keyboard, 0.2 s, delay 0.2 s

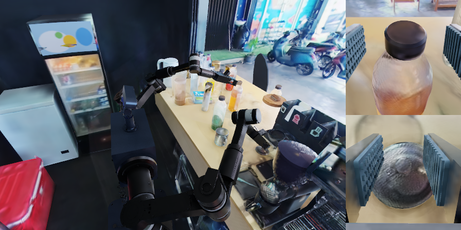R 502 704 702, 66 71 24, 34 0 -94, 31. L 430 514 1105, 88 35 32, 34 -1 -94, 60. Base. Camera 753, 0 58 81, 100 0 0

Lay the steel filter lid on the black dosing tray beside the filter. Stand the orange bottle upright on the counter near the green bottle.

R> d1 f5 x31 L> d10 f5 w4 x40
